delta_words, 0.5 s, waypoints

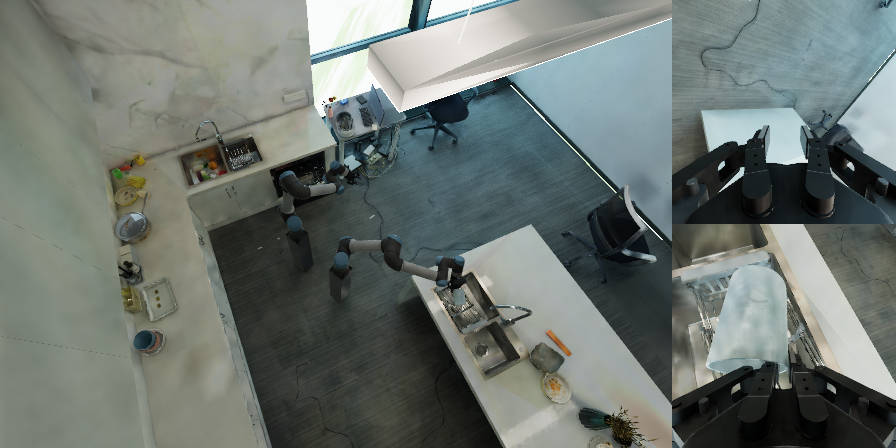R 894 2478 693, 2 84 -54, -100 -2 -7, 10. L 186 2347 1604, 70 71 -5, 56 -50 66, 35. Camera 2987, 0 89 45, 100 0 0

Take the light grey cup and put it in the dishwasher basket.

R right 1 up 14 away 4 ccw 1 tipright 1 close 10 L right 0 tipaway 0 open 1
